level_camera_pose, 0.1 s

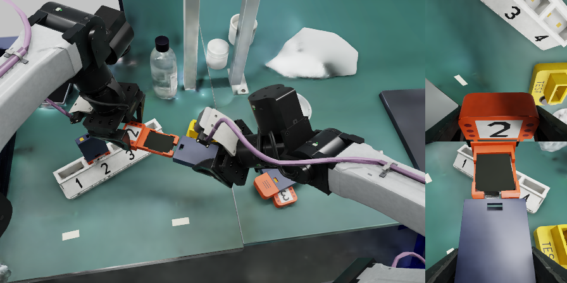R 27 540 290, -74 64 23, 29 -1 96, 53. L -116 539 333, 27 96 -7, 27 0 96, 53. Camera 707, 7 86 51, 100 -8 0
R507635323426564523529499596053 L471635333527596493527500596053

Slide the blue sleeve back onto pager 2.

R506635322426563523529499596011 L472635332527596493529500596012
